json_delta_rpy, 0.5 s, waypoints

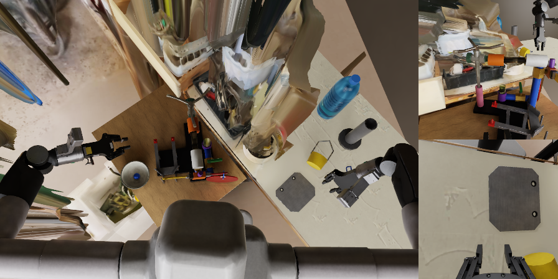R 251 -426 54, -13 41 -90, 73 66 20, 33. L 360 287 140, 32 -88 -34, -94 -34 0, 24. Camera 46 10 1223, 30 -1 -95, 3 -100 1

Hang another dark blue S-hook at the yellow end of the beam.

{"right": {"position": {"x": 43.6, "y": -77.9, "z": -10.8}, "rotation": {"roll": -23.0, "pitch": -7.0, "yaw": 8.5}}, "left": {"grip": 0.35}}
